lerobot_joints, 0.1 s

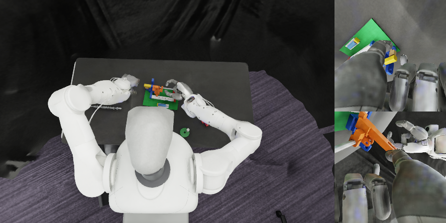R joints 54 -50 8 94 -64 -27 2, 479 -62 134, 20 87 -44, -97 22 0, 28, tips -39 -81 196, -36 -114 195, -17 -77 100, 3 -78 93, 23 -84 83. L joints 125 -18 -69 95 -52 -13 -18, 493 126 100, 1 1 -100, 100 -9 1, 32, tips -46 74 198, -43 115 198, -20 75 101, 1 77 96, 18 80 85. Camera -9 -42 1240, 30 -2 -95, -2 -100 1
{"right_j1.pos": 54.4, "right_j2.pos": -49.9, "right_j3.pos": 7.9, "right_j4.pos": 94.1, "right_j5.pos": -64.4, "right_j6.pos": -27.2, "right_j7.pos": 2.0, "right_grip.pos": 29, "right_thumb_x.pos": -39.1, "right_thumb_y.pos": -80.5, "right_thumb_z.pos": 196.4, "right_index_x.pos": -36.0, "right_index_y.pos": -114.3, "right_index_z.pos": 195.0, "right_middle_x.pos": -17.2, "right_middle_y.pos": -77.3, "right_middle_z.pos": 99.8, "right_ring_x.pos": 2.7, "right_ring_y.pos": -78.4, "right_ring_z.pos": 93.2, "right_little_x.pos": 22.6, "right_little_y.pos": -83.7, "right_little_z.pos": 83.4, "left_j1.pos": 124.7, "left_j2.pos": -18.1, "left_j3.pos": -69.0, "left_j4.pos": 95.4, "left_j5.pos": -51.8, "left_j6.pos": -12.5, "left_j7.pos": -17.5, "left_grip.pos": 33, "left_thumb_x.pos": -45.8, "left_thumb_y.pos": 74.2, "left_thumb_z.pos": 198.3, "left_index_x.pos": -43.4, "left_index_y.pos": 114.6, "left_index_z.pos": 198.1, "left_middle_x.pos": -19.7, "left_middle_y.pos": 74.9, "left_middle_z.pos": 100.6, "left_ring_x.pos": 0.8, "left_ring_y.pos": 77.0, "left_ring_z.pos": 95.7, "left_little_x.pos": 18.1, "left_little_y.pos": 80.3, "left_little_z.pos": 85.4}

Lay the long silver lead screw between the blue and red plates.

{"right_j1.pos": 53.7, "right_j2.pos": -51.3, "right_j3.pos": 8.6, "right_j4.pos": 94.6, "right_j5.pos": -62.4, "right_j6.pos": -26.9, "right_j7.pos": 2.9, "right_grip.pos": 31, "right_thumb_x.pos": -38.8, "right_thumb_y.pos": -81.2, "right_thumb_z.pos": 196.1, "right_index_x.pos": -35.8, "right_index_y.pos": -113.6, "right_index_z.pos": 194.7, "right_middle_x.pos": -17.2, "right_middle_y.pos": -77.3, "right_middle_z.pos": 99.8, "right_ring_x.pos": 2.7, "right_ring_y.pos": -78.4, "right_ring_z.pos": 93.2, "right_little_x.pos": 22.6, "right_little_y.pos": -83.7, "right_little_z.pos": 83.4, "left_j1.pos": 125.3, "left_j2.pos": -19.3, "left_j3.pos": -70.0, "left_j4.pos": 96.5, "left_j5.pos": -52.7, "left_j6.pos": -13.3, "left_j7.pos": -17.1, "left_grip.pos": 36, "left_thumb_x.pos": -45.8, "left_thumb_y.pos": 74.3, "left_thumb_z.pos": 198.2, "left_index_x.pos": -43.3, "left_index_y.pos": 114.4, "left_index_z.pos": 198.1, "left_middle_x.pos": -19.6, "left_middle_y.pos": 74.9, "left_middle_z.pos": 100.6, "left_ring_x.pos": 0.8, "left_ring_y.pos": 76.9, "left_ring_z.pos": 95.7, "left_little_x.pos": 18.0, "left_little_y.pos": 80.4, "left_little_z.pos": 85.3}
